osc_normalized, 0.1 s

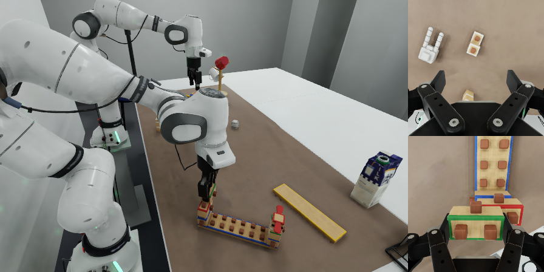R 327 -422 109, -1 0 -100, -62 -79 0, 64. L 473 206 238, 0 0 -100, 7 -100 0, 87. Camera 146 -903 647, 28 80 -53, 95 -33 0

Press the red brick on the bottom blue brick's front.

[0.000, 0.000, 0.000, 0.000, 0.000, 0.000, 0.45, 0.000, 0.000, 0.000, 0.000, 0.000, 0.000, -0.99]
